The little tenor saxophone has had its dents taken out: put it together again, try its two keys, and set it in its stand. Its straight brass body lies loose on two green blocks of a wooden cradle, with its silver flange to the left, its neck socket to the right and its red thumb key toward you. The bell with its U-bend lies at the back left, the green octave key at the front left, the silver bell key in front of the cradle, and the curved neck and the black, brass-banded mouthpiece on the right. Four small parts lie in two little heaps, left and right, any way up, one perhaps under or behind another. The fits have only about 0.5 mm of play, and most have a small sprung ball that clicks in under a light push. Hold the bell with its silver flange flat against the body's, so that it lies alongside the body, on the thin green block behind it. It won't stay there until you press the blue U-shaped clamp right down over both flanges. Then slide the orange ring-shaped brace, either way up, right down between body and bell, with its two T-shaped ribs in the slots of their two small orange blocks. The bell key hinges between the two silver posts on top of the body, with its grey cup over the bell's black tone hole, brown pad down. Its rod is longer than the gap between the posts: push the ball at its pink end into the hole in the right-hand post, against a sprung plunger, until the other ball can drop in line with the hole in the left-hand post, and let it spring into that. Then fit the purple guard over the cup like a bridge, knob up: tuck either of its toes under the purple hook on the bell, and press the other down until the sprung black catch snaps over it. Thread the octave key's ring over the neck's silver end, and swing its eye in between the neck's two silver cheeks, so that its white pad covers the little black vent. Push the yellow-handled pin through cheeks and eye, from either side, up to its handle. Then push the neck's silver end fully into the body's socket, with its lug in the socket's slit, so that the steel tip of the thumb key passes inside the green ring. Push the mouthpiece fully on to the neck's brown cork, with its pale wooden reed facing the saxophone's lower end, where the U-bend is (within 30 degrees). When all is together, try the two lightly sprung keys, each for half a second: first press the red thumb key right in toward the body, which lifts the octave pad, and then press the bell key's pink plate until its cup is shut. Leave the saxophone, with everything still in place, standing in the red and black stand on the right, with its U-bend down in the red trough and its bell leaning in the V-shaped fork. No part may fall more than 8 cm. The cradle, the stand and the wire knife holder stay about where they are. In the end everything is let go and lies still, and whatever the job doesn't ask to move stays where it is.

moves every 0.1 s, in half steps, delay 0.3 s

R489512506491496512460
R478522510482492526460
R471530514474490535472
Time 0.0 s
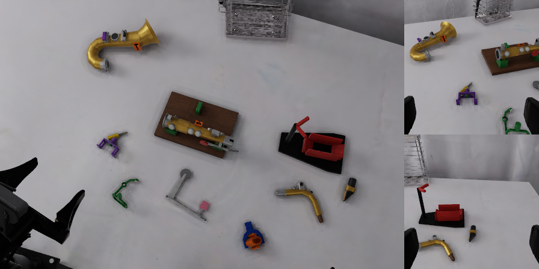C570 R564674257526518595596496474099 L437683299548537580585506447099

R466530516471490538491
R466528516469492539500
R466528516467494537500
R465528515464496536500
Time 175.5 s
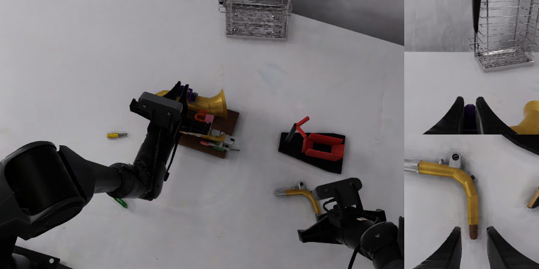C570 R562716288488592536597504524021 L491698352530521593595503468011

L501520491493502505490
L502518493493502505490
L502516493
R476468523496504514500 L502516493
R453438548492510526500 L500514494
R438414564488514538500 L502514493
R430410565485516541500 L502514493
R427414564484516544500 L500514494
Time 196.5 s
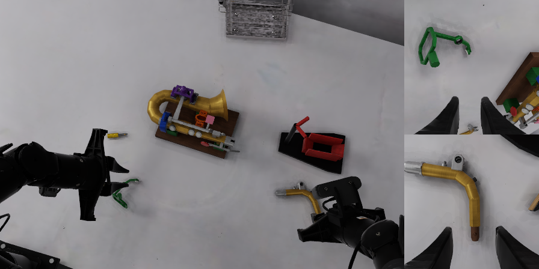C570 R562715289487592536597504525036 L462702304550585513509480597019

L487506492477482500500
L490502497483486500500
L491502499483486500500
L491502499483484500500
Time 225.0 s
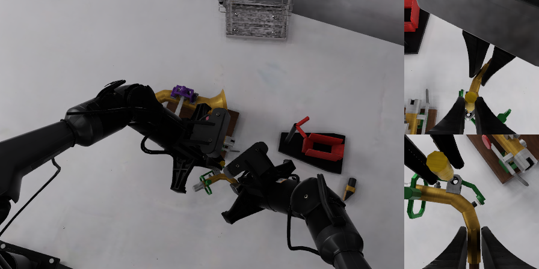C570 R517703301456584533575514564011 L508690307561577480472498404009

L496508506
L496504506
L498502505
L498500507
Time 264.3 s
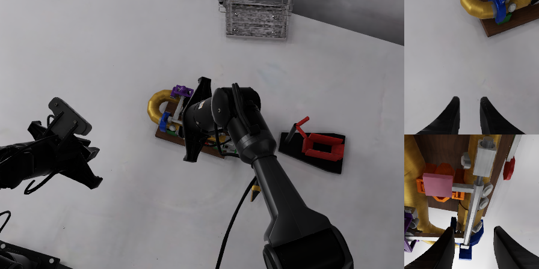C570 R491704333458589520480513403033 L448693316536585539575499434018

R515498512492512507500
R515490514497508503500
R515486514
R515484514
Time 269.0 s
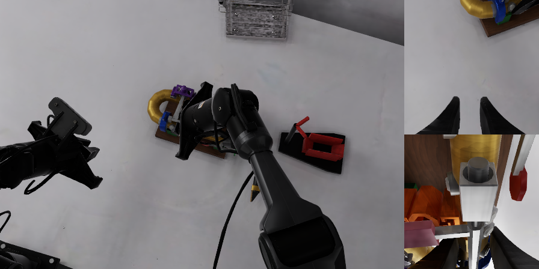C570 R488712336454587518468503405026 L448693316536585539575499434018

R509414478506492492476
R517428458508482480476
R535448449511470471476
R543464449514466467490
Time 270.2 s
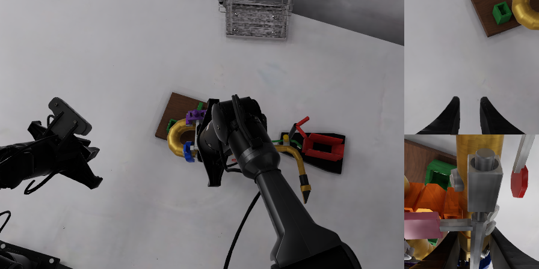C570 R504704318481598509503509400025 L448693316536585539575499434018

R581446490515472476490
R576446492514474478490
R582442497515472478490
R586440497515472478490
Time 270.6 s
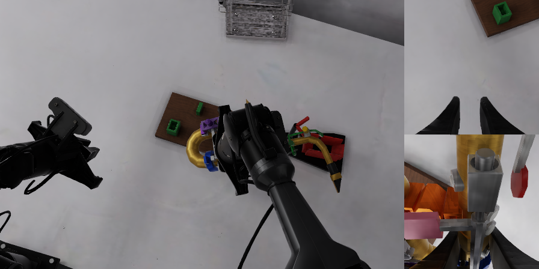C570 R514701314492599510520511403025 L448693316536585539575499434018

R585440495515472478490
R590438498515472478490
R594436501518472479490
R594434503520472478490
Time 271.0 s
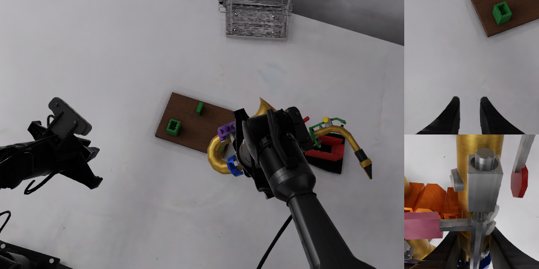C570 R525696312500599513535512407025 L448693316536585539575499434018

R596432506522472477490
R594430509522470477490
R586434510522472479490
R588434514524470479490
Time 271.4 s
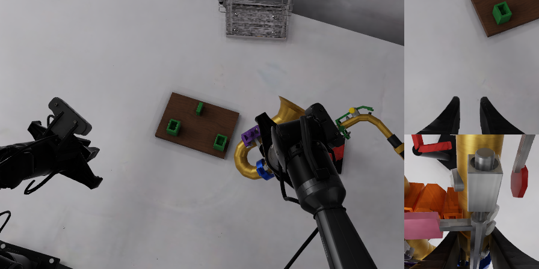C570 R539691310507598517549511413025 L448693316536585539575499434018

R588432515525468476490
R576436518524470479490
R578434521528468477490
R581432524532464476490
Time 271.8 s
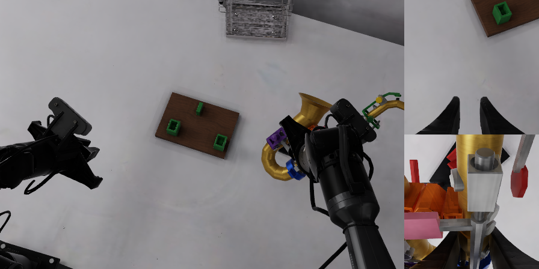C570 R551686309512596524562512422025 L448693316536585539575499434018

R578434530535462473490
R574434535539460471490
R559440541541460473490
R550442546543462472490
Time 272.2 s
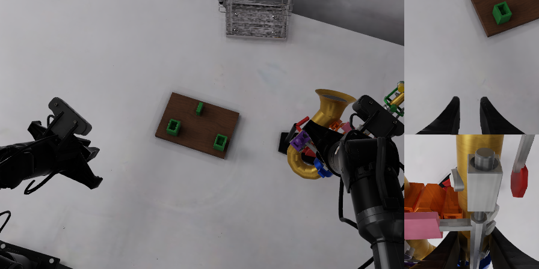C570 R563682310515593534575511435025 L448693316536585539575499434018

R539446550546464473490
R531448553548466473490
R524452555549468470490
R517456555551470469490
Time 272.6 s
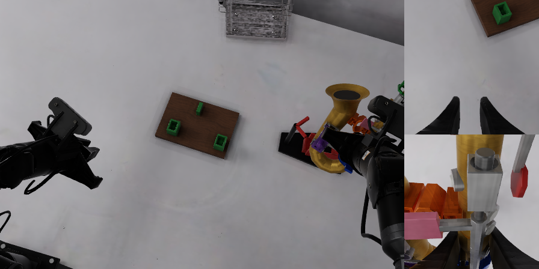C570 R572680314516586549588509454025 L448693316536585539575499434018

R512462553553474469490
R508468548554478466490
R504482541548486468490
R501490534541490473490
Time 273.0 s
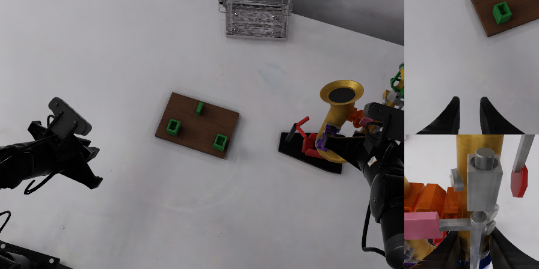C570 R574682319515574565596504473025 L448693316536585539575499434018

R501490527536494477490
R502474525530498483490
R502468525526498489490
R502466525522498490490
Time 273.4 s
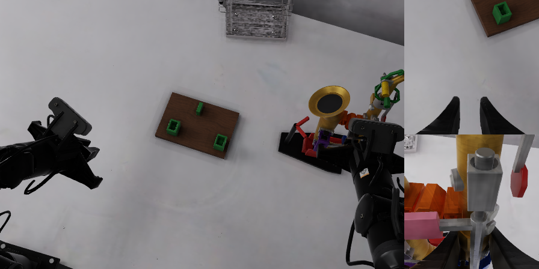C570 R574688322517561578598495483025 L448693316536585539575499434018

R502468525519500493490
R502470523519500493490
R500472519517500494490
R500478517515500495490
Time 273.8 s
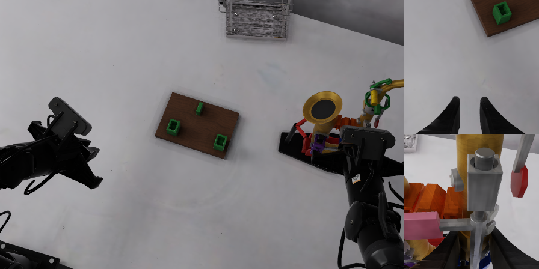C570 R574691323518557580598491484025 L448693316536585539575499434018

R499482515513500495490
R501482515511500496490
R500480513511500496490
R502476512509500497490
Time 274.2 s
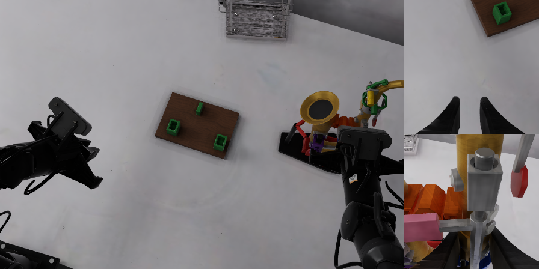C570 R573692324519554582598490484025 L448693316536585539575499434018

R501472510509500497490
R501472510509500497490
R501472510509500497490
R501474510509500497490
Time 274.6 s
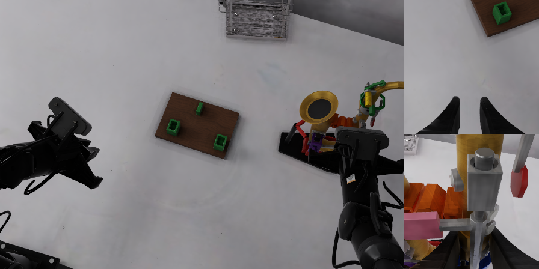C570 R573693324519553582598490484025 L448693316536585539575499434018

R501474510510500499490
R503476508508500499490
R503478508508500499490
R502482506506500500490
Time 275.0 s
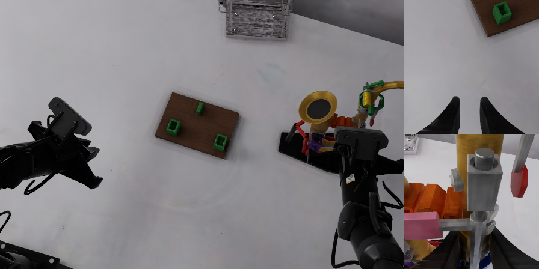C570 R573693324519553582598489484025 L448693316536585539575499434018

R500484506
R499490504
R499494503
R501496502
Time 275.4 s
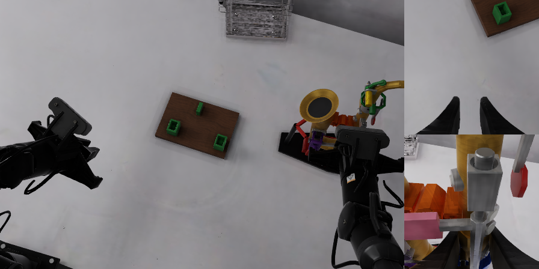C570 R573692325520551584598490483025 L448693316536585539575499434018

R501496502
hold
hold
hold
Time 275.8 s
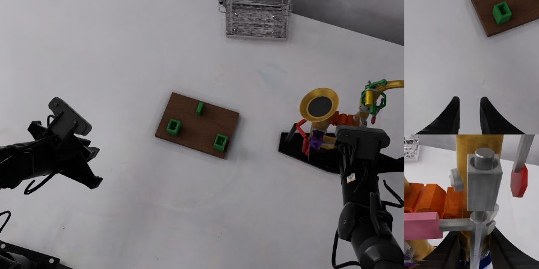C570 R573691325519551584598490484025 L448693316536585539575499434018

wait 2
R502506499502498499490
R503512497505496496490
R507514495507496495490
R507526491505496496490
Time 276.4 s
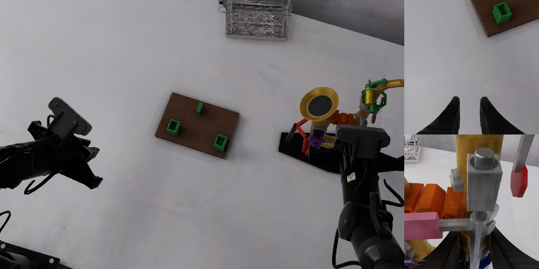C570 R573690325519550584598490484025 L448693316536585539575499434018

R507538489501496497490
R505538490
R501536491497498497490
R500536494
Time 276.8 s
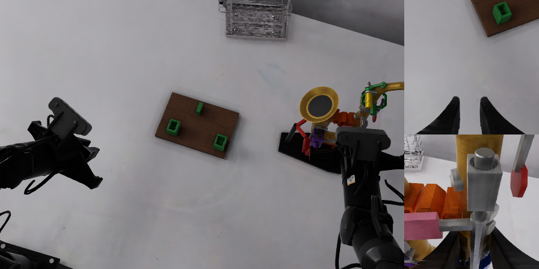C570 R573689326518544588598488486025 L448693316536585539575499434018

R500534494
R499536492495502498490
R501538491493502498490
R501536491493502498490
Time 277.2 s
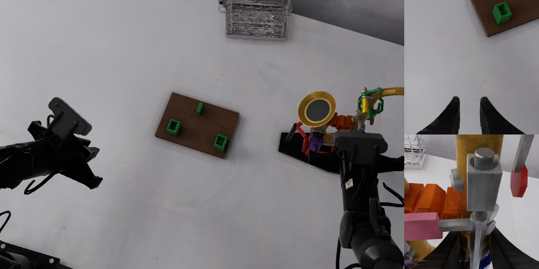C570 R573692326517543589598487488024 L448693316536585539575499434018

R500542489493502498490
R500544489492504496490
R500542489492504496490
R499542490490506489490
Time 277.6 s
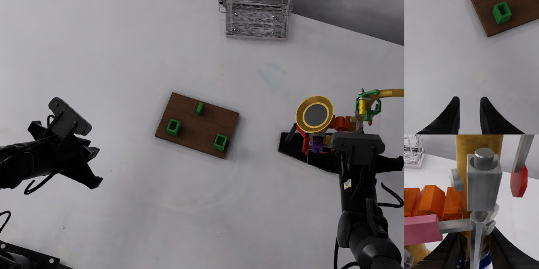C570 R573693326518542589598485488024 L448693316536585539575499434018

R496546489488508483490
R498544488486508486490
R502542487488506491490
R504536486489504500490
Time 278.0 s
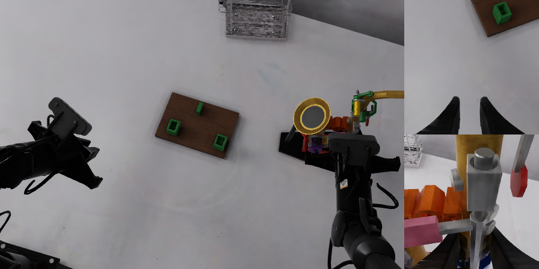C570 R572694327521540589597481486024 L448693316536585539575499434018

R502528489492502501490
R502524489494502500490
R502526489494502500490
R500522489494500500490
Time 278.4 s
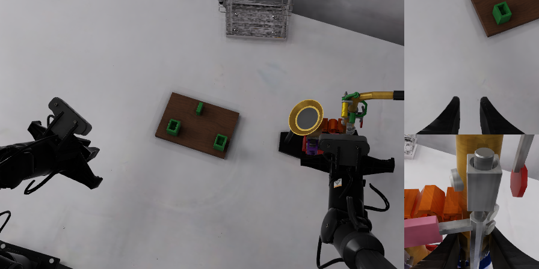C570 R572697326525541588596476484024 L448693316536585539575499434018

R500516494
R501508496
R501508496
R499508496
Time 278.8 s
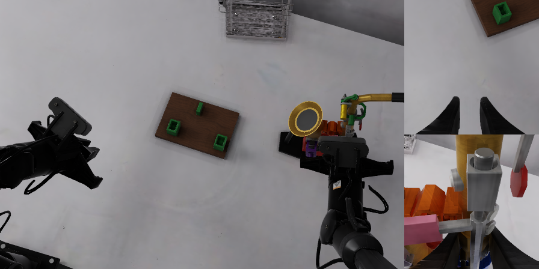C570 R572698326525543587596476484024 L448693316536585539575499434018

R497508497
R497508497
R499508496
R499506498
R499506498
R499506498
R499506498
R499506498
R497504499
R497504499
R499504498
R499504498
R499504498
R499504498
R500502500500500500514
R502498499500500500509
R502498499500500500507
hold
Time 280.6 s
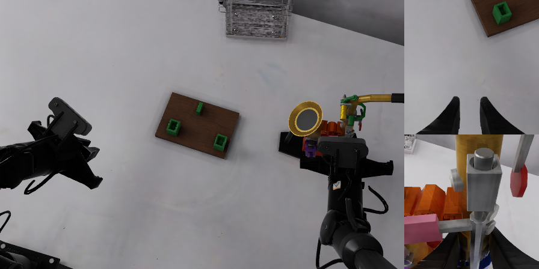C570 R572699326525543587596476485025 L448693316536585539575499434018

hold
hold
R496490478
R488480455
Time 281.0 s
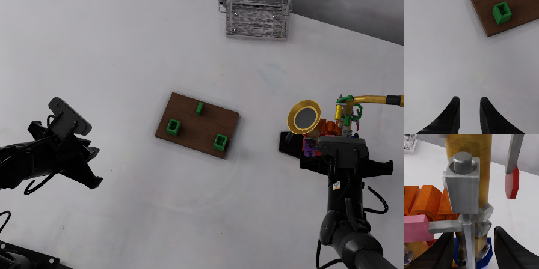C570 R572699326525543587596476485033 L448693316536585539575499434018

R483472434
R479470429
R482474436
R485480446
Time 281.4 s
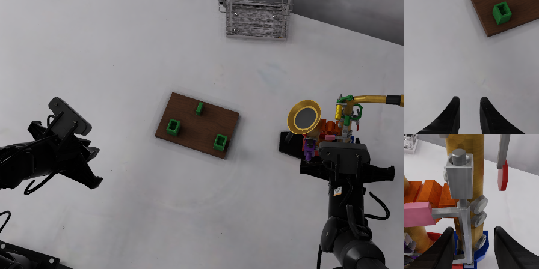C570 R571697321525543587596476485033 L448693316536585539575499434018

R488484455
R489488464
R491492469
R493496473
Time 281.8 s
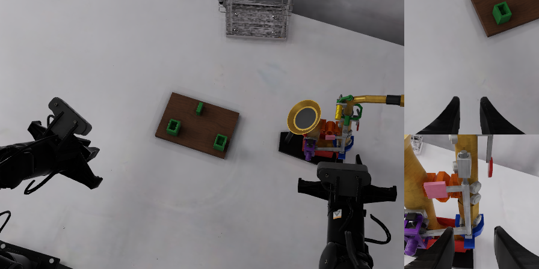C570 R568691311525541588596476484033 L448693316536585539575499434018

R494498477
R493498479
R493498481
R493498481
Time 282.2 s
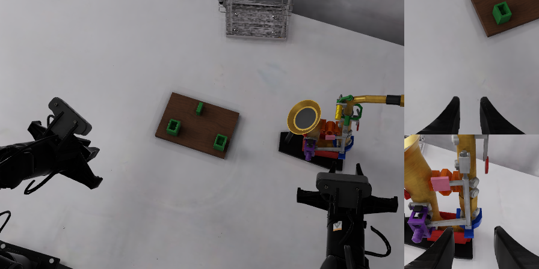C570 R567689307525541588596476484033 L448693316536585539575499434018

R495500485
R496502489
R498502494
R499504496
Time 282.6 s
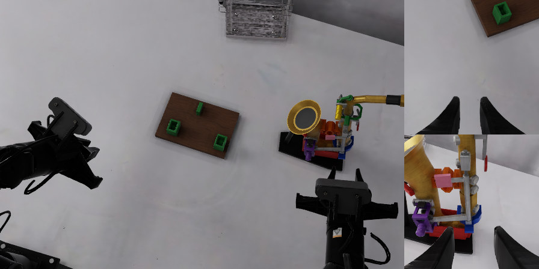C570 R566688304525541588596476484033 L448693316536585539575499434018

R499504496
R499504496
R499504496
hold
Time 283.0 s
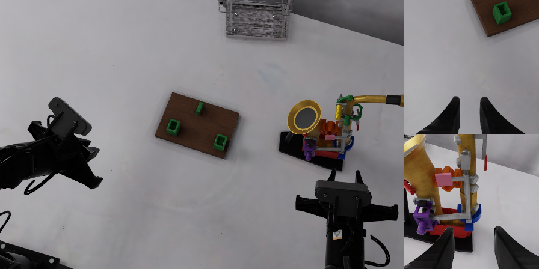C570 R566688304525541588596476484033 L448693316536585539575499434018

hold
hold
hold
hold
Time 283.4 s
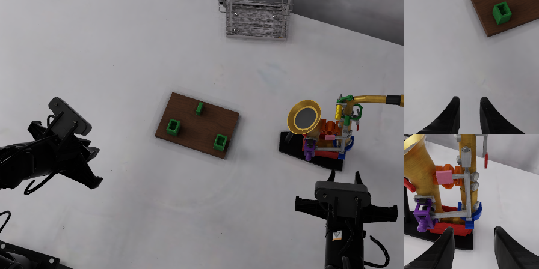C570 R566688303525542587596476484033 L448693316536585539575499434018

hold
hold
hold
hold
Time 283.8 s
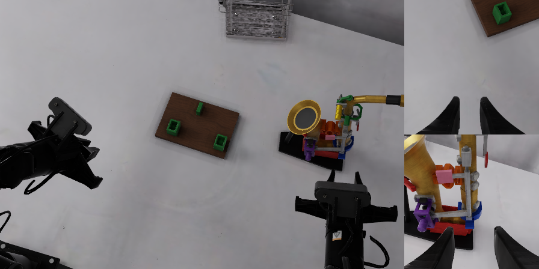C570 R566688303525542587596476484033 L448693316536585539575499434018

hold
hold
hold
hold
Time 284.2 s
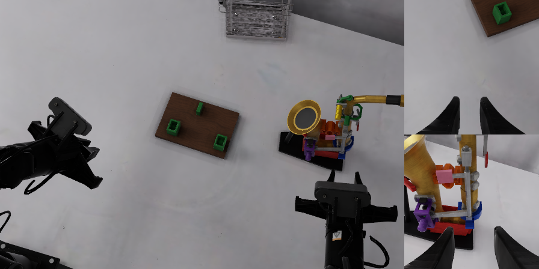C570 R566688303525542587596476484033 L448693316536585539575499434018

hold
hold
hold
hold
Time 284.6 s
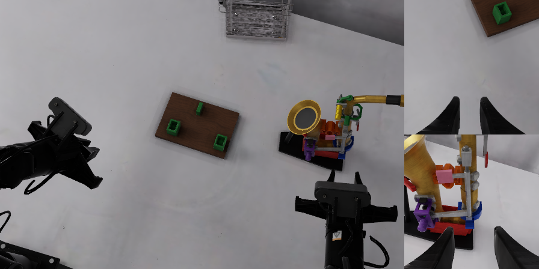C570 R566688303525542587596476484033 L448693316536585539575499434018

done
